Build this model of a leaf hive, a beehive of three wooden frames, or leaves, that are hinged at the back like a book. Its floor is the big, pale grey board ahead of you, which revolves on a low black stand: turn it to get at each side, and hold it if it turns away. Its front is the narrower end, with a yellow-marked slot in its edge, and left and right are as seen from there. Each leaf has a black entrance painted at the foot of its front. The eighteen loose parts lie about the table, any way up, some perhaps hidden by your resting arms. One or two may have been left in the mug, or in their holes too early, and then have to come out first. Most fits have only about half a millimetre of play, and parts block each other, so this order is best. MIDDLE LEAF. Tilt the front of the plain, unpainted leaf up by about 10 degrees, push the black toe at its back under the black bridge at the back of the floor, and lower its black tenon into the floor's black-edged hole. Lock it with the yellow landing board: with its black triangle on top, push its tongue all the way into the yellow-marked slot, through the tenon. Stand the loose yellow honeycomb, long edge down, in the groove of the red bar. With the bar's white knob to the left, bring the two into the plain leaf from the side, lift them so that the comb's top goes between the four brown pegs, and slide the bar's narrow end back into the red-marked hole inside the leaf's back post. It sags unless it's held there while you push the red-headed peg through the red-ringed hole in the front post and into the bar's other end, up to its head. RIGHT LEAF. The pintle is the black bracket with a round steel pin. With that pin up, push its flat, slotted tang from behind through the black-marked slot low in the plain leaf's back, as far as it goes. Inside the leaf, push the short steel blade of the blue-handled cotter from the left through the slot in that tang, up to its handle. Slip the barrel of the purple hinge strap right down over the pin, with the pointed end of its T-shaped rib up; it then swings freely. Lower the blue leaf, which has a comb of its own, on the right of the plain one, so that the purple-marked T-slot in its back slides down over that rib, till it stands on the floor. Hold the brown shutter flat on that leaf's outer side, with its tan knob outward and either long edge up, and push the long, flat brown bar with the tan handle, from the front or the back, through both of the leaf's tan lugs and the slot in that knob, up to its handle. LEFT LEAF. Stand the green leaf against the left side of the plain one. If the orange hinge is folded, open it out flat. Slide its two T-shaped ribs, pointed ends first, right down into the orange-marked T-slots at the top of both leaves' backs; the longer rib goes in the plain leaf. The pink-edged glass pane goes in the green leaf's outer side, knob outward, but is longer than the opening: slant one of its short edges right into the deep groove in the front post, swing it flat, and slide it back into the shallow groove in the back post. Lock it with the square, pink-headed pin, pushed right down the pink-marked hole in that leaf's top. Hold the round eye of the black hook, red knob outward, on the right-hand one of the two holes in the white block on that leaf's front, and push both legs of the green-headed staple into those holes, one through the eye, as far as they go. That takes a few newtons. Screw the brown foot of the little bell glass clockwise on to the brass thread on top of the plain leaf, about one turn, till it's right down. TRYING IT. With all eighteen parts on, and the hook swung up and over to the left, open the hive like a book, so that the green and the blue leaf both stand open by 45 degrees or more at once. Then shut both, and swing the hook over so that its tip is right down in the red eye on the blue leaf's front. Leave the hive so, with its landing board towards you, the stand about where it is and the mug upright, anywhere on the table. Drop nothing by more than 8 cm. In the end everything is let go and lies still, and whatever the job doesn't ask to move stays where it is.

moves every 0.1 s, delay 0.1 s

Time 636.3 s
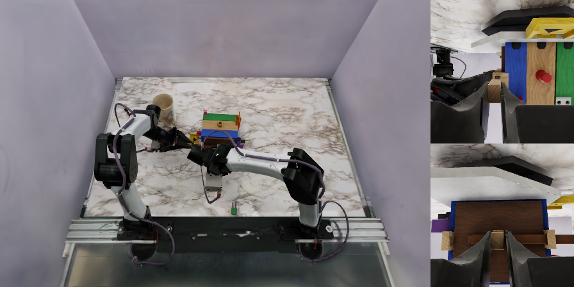C560 R505717363503586551400500506017 L477715369569572496505501600012

R501500494
R501500494
R501500494 L499501501
R501500494 L499501501
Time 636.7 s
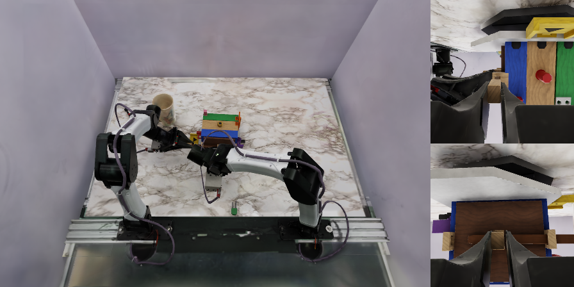C560 R505717363503586551400500507017 L478715369570572496505501600012

R501501494 L499501501
R501501495 L498501501
R501500495 L498501501
R502500497 L498501502
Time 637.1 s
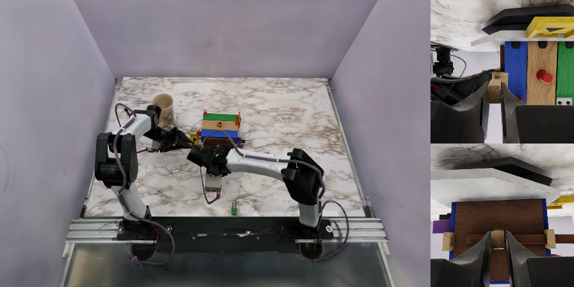C560 R505717363503586551400500507017 L478715369570571495505501600012

R502500497 L498501502
R502500498 L498501502
R502500498 L498501502
R502500498 L498501502
R502500498 L498501502
R502500499 L498501502
R502500499 L498501502
R502500499 L498501502
L498501502
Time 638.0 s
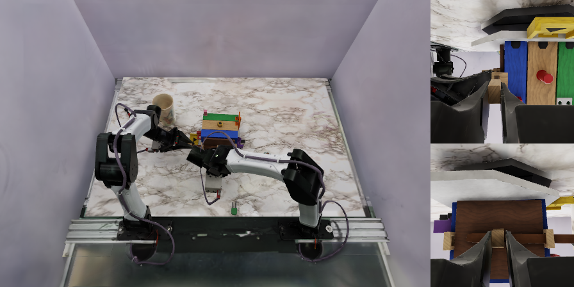C560 R505717362503586551400500506017 L478715368570571495505501600012

R502501500 L498501502
R502502501 L498501502
R502502501 L498501502
R502501501 L498501502
L498501501
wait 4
R501501501500500500483 L499501501501500501514
